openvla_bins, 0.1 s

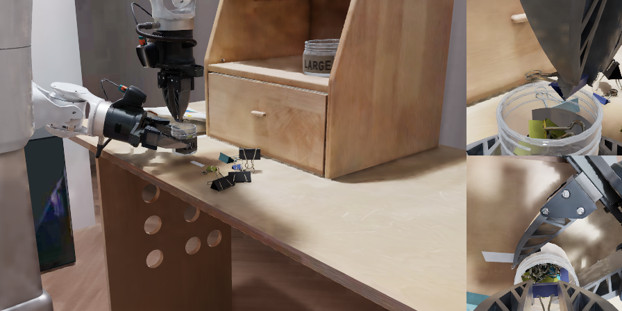R -110 -78 1047, 1 96 29, -68 -21 70, 15. L -101 -27 1075, 96 26 -1, -9 29 -95, 50. Camera 323, -1 -96 -29

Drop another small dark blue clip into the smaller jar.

128 128 128 128 128 128 31 128 128 128 128 128 128 26
